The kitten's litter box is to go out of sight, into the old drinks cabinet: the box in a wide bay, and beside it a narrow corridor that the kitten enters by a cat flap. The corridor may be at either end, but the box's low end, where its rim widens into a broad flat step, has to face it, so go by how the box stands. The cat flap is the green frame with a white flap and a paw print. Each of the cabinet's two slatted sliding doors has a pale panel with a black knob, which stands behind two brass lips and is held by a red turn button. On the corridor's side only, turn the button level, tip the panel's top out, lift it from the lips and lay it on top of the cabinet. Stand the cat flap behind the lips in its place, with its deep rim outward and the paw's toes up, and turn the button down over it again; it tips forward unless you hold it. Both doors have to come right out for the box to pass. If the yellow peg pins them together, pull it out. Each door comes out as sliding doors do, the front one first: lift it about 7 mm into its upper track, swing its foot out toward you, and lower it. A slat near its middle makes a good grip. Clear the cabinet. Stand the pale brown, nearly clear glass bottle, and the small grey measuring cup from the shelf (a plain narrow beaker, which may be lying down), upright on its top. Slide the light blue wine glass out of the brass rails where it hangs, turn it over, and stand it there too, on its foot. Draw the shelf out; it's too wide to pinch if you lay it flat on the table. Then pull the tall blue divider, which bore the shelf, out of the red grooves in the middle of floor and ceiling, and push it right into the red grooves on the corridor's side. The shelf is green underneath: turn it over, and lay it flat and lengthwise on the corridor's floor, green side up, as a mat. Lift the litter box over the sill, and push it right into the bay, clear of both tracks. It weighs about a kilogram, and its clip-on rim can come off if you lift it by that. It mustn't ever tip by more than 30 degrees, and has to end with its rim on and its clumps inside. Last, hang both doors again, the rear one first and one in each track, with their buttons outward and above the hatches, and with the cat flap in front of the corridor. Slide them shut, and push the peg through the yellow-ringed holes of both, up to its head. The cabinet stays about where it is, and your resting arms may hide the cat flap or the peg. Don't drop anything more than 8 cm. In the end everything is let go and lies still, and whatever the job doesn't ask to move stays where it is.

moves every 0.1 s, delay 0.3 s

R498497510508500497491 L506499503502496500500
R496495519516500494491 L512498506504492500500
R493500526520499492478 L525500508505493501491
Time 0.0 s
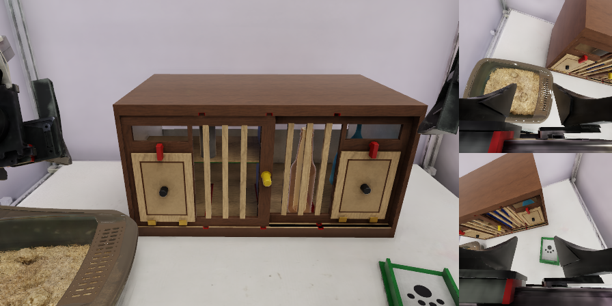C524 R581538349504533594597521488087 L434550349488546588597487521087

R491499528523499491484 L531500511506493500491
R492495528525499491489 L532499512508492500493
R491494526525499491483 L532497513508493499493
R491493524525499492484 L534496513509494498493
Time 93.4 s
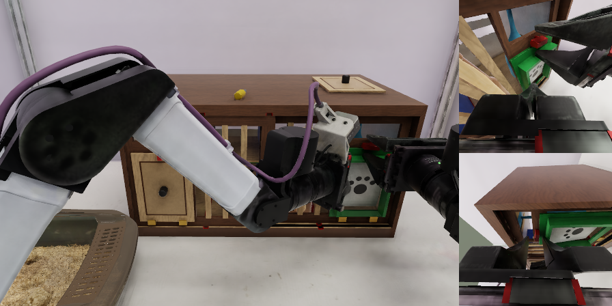C524 R570559384500499600502600501031 L559577379576508565565502424000

L506479485506506493500
L517475483506507492500
L524474486506508493500
L525474486505508493500
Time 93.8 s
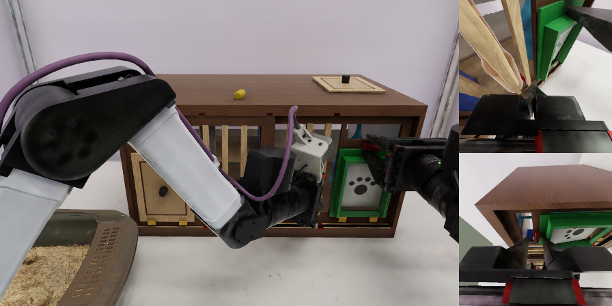C524 R570559384500499600502600501031 L548587381570514570570503429000

L524476486505508494500
L526476486505508494500
L527476487505508494500
L529475488505508494500
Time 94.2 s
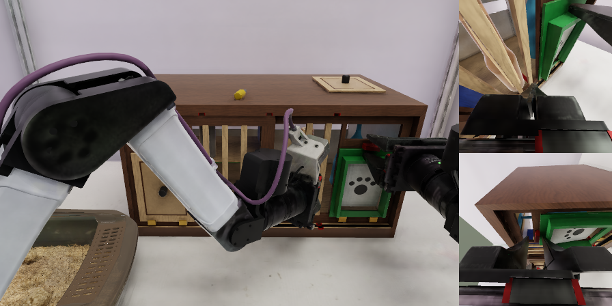C524 R570559384500499600502600501031 L547587382570513570570503429000

L530475488505508494500
L530475488504508494500
L529477488504508495500
L529479487503508495500
L528480487503508496500
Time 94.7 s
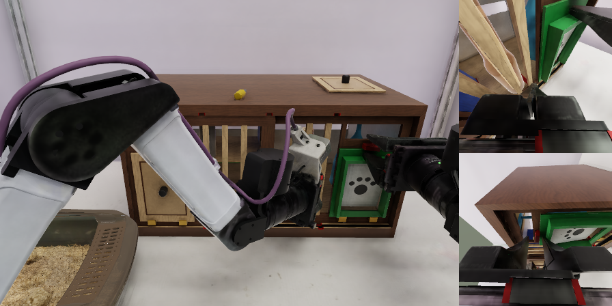C524 R570559384500499600502600501031 L549587383570512570570503429000

L528481486503508496500
L528481486503508496500
L527481486503508496500
L526481485503508496500
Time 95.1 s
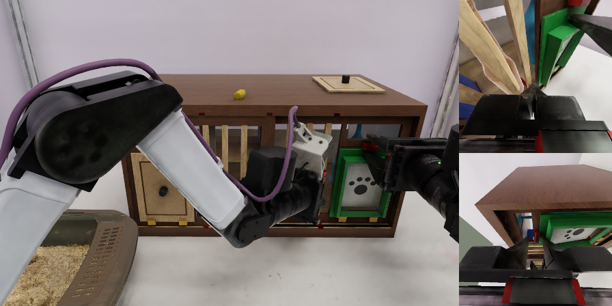C524 R570559384500499600502600501031 L550586384570511570570503429000

L524483484503508496500
L524484483503508496500
L524485483503508496500
L524486483503508496500
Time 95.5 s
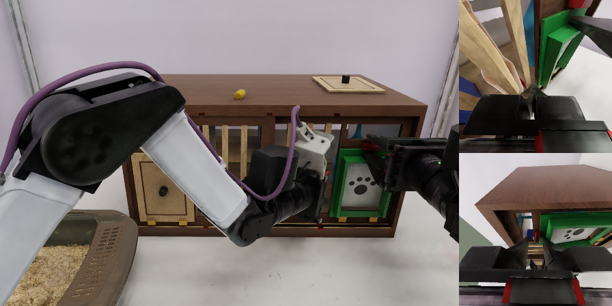C524 R570559384500499600502600501031 L551586385570510570570503429000

L524484483503508496500
L524481483503508495500
L524479483504508495500
L524478483504508495500
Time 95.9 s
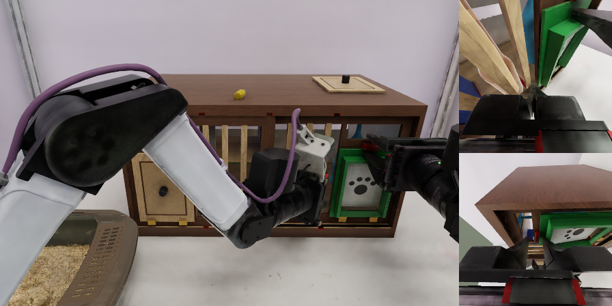C524 R570559384500499600502600501031 L551587385570511570570503429000

L524478483504508495500
L524478483504508495500
L523480484504507495500
L519482487503506496500
L515487488502506497500
L508493493501504498500
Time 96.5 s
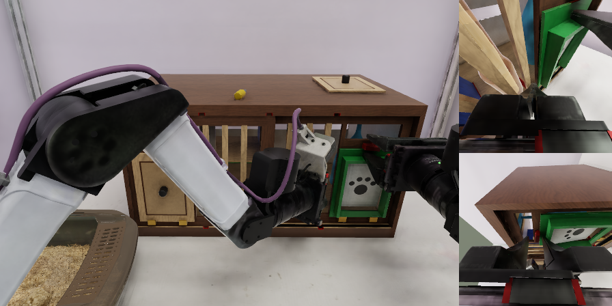C524 R570559384500499600502600501031 L552586385571510570570503429000

L502496498
L500497500
L499497500
L499497501
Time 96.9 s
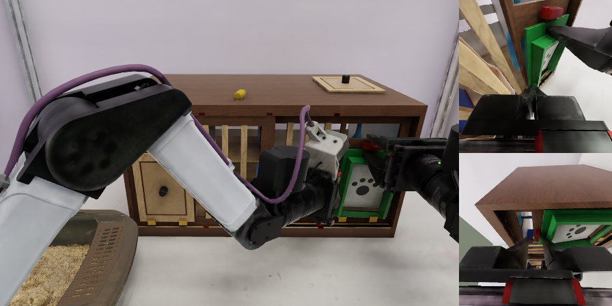C524 R570559384500499600502600501031 L557584381574507566566502425000

L499498500
L499498500
hold
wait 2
L496499499
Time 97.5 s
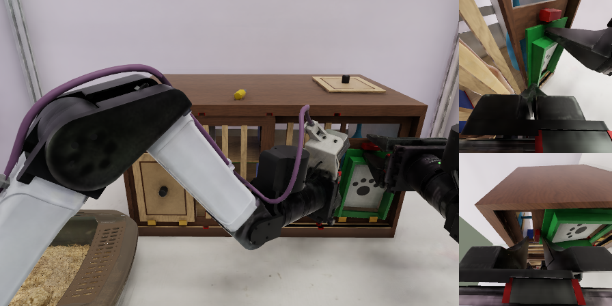C524 R570559384500499600502600501031 L557583381575507566566502425000

L493499499501500499500
L490503498500500500500
L487507497
L488514499498499502500
L489517501497498503500
L491512503498498503500
L491517503497498504500
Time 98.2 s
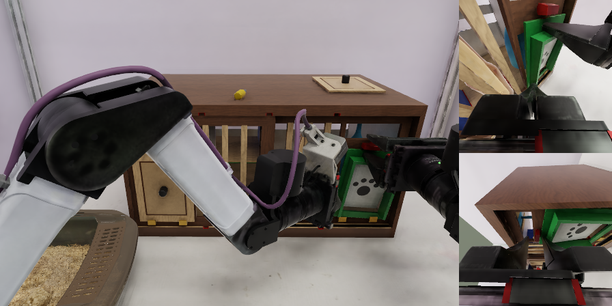C524 R570559384500499600502600501031 L556585379576506565565502424000

L491522503497498504500
L491523503497498504500
L491523503497498504500
L491523503497498504500
L493524504496497505500
L496525505496497505500
L498524506496497505500
L500520507497498505500
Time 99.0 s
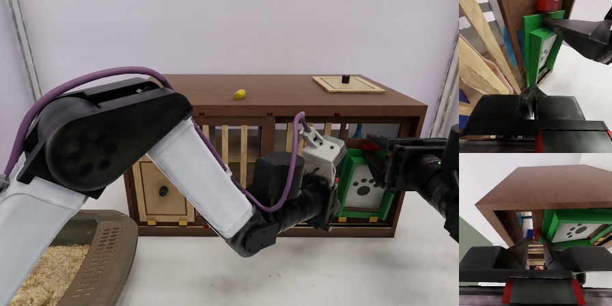C524 R570559384500499600502600501031 L556585379576506564564502423000

L501515508497498504500
L503510509498498503500
L503509509498498503500
L503511509498497503500
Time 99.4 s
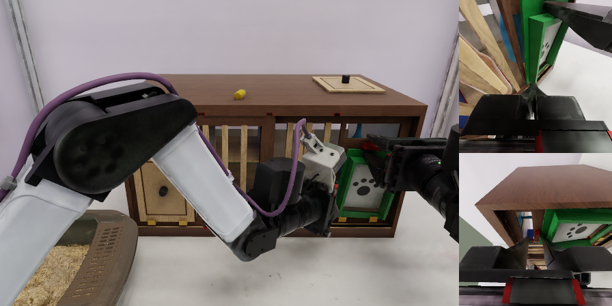C524 R570559384500499600502600501031 L556589379576509564564502423000

L502512508498498503500
L501511506498498503500
L501511504498499503500
L501511503497499503500
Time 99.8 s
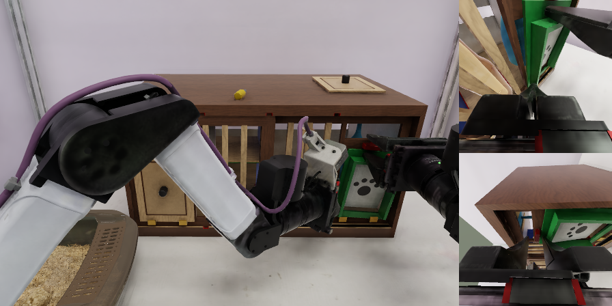C524 R570559384500499600502600501031 L557588381576508565565502424000

L501511503497499503500
L501510503497499503500
L501510502498499503500
L500509500
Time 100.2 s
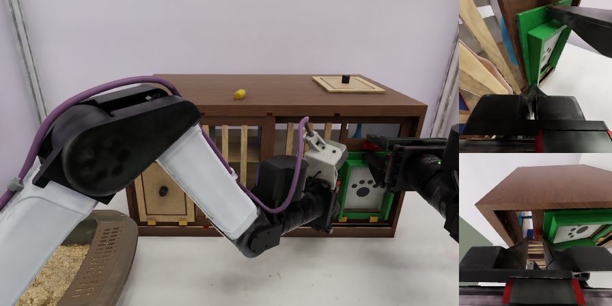C524 R570559384500499600502600501031 L557588381576508565565502424000

L500506499
L500503498
hold
L501498499
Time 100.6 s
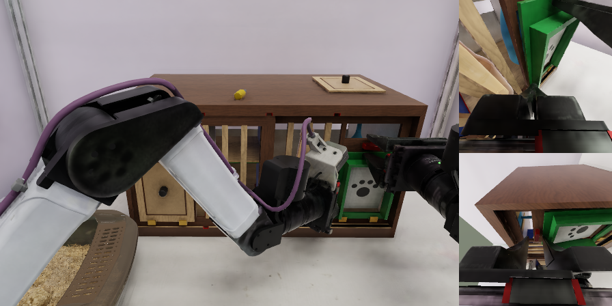C524 R570559384500499600502600501031 L557591383575511566566503425000

L501497499
L501497499
L500497500
L500497500
L499497501
L500498500
L500498500
L500498500
L499497501
L495497498
L491495494501499498500
L490490488
L490483484
L495468482502499497500
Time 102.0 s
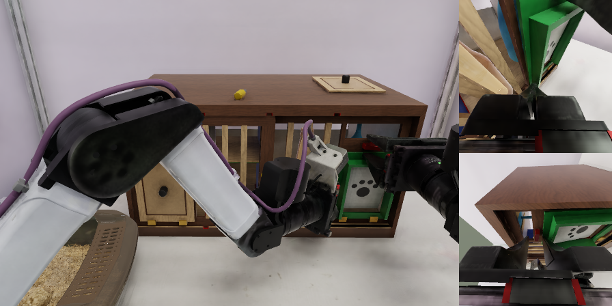C524 R570559384500499600502600501031 L557592382575512565566503425000

L501454480504499495500
L506451484503499495500
L507456488502499497500
L507464495
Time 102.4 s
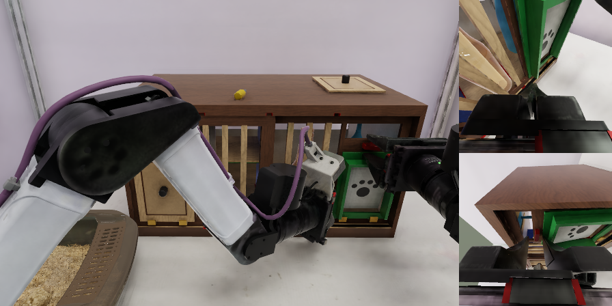C524 R570559384500499600502600501031 L555592378575514565565503424000

L508466500500499499500
L507467505
L505469507501500497500
L502476507
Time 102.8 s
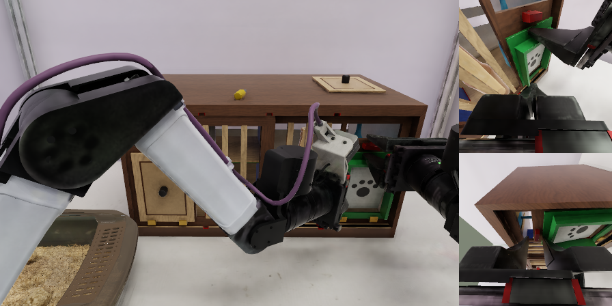C524 R570559384500499600502600501031 L558581374576509565565503424000

L500481508
L499484507
L498486510
L497488512500499499500
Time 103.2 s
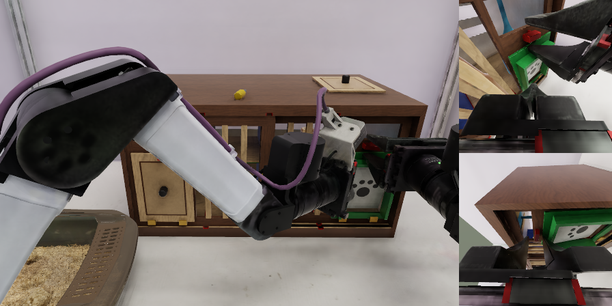C524 R570559384500499600502600501031 L560576376576508565565503424000

L497489513
L497492510
L497495507
L497498505
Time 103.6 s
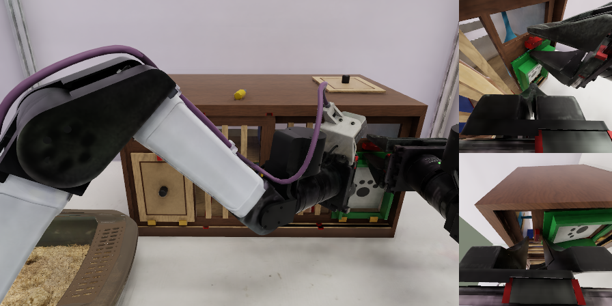C524 R570559384500499600502600501031 L561574377575507566566503425000

L497498505
L497498505
L497498505
L497497504
L498497503
